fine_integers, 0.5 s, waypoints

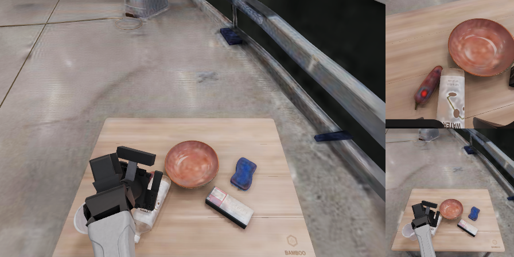R 507 146 145, 65 -16 -74, -29 -96 -4, 74. Camera 235 0 741, 66 -1 -75, -2 -100 -1
50693,14620,14504,28401,-4430,10973,7373

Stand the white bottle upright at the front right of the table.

50799,14551,10204,27972,-5081,9915,7374
